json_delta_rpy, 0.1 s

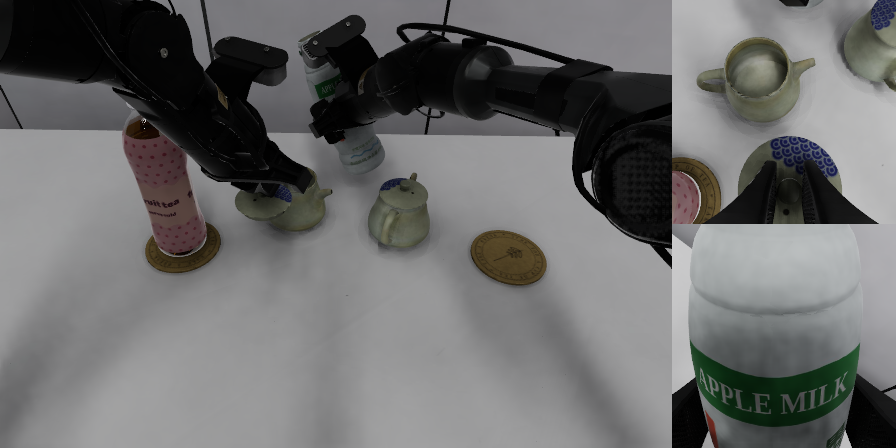R 605 -8 124, 74 31 -59, 55 -79 27, 67. L 420 78 139, 45 -27 -85, -51 -86 0, 13. Camera 27 4 442, 73 -1 -68, 0 -100 2

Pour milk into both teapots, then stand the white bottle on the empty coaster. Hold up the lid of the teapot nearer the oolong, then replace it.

{"right": {"position": {"x": -2.6, "y": 1.5, "z": -0.2}, "rotation": {"roll": -0.7, "pitch": 0.1, "yaw": 0.4}, "grip": 0.36}, "left": {"grip": 0.00}}
